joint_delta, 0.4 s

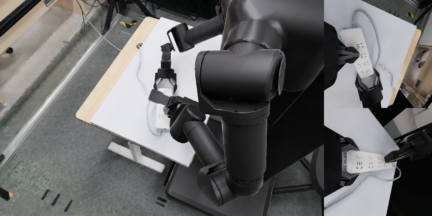R joints -16 -19 36 -52 24 -28 65, 277 -71 17, -26 66 -70, 93 37 0, 71. L joints 20 24 -38 -111 57 25 42, 222 35 62, 45 -26 -86, 6 -95 31, 0. Camera 20 525 976, 21 -46 -86, -91 -41 -1

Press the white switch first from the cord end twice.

R500500500500500500500487 L517521510507497483473500
